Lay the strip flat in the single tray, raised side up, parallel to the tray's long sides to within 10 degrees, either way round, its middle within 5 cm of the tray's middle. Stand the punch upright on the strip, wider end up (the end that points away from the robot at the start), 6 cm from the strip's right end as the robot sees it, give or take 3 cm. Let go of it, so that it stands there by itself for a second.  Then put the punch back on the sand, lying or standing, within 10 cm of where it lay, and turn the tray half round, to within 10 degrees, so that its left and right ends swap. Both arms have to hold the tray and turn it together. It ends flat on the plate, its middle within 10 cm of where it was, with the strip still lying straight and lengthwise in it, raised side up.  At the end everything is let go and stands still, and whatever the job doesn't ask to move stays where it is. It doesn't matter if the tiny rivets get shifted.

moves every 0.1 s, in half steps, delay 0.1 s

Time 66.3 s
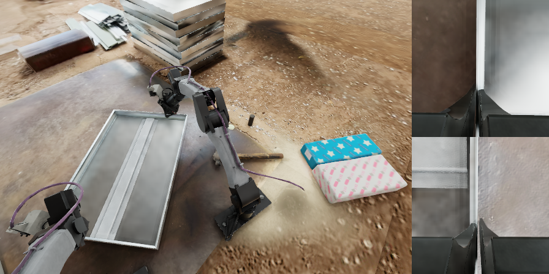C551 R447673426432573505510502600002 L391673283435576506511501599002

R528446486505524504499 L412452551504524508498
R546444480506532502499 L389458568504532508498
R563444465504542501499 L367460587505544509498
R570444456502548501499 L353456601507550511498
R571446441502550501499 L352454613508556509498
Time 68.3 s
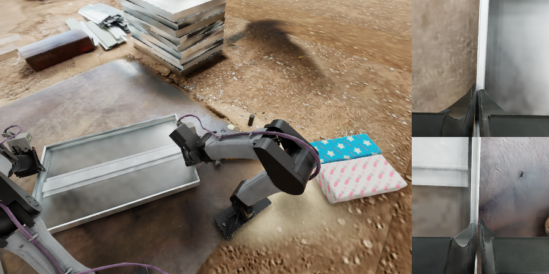C551 R484670357481579559594498534003 L331674350479577560594500534003

R507500468509528507498 L502458582522526507498
R505504481509522507498 L503468568521522506498
R506506495511516506498 L501476554519516505498
R506506502512512504498 L500482543518512503498
R505504509510510503498 L499486537516508502498
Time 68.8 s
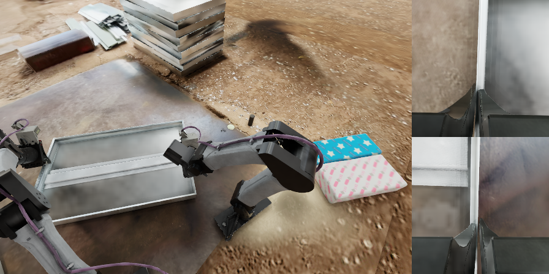C551 R485674348486579560598500522002 L332674359485575565598501522003

R506502512512506501498 L499490534514506501498
R507502511510504500499 L499490530514506501498
R508502506508504499499 L501490528513506500498
R509502505507504498499 L503490525511506499498
R509502505507504498499 L503490525511506499498
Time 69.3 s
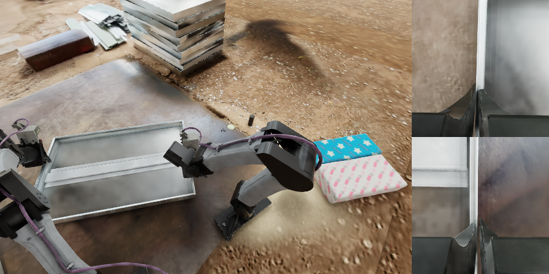C551 R484674349486577562598501520002 L332674360485573566598501521002

R509502505507504498499 L502490524511506499498
R509502505507504498499 L502490524511506499498
R509502505504504498499 L503490522510504500498
R509502505 L501490518507502501498
R509502502 L501492516506502499498
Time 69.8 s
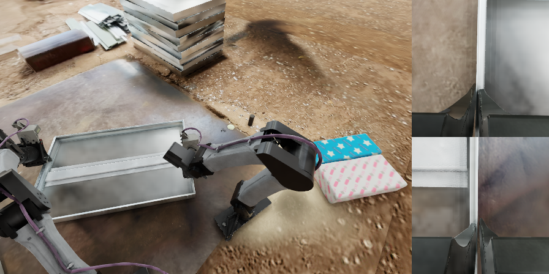C551 R484674349486576564598501520002 L332674362486572568598501519002

R509502502 L500492510
R507502501 L499492507
R507502501 L498492503
R507502501 L498492503
R507500501501500498540 L499492502502498501540
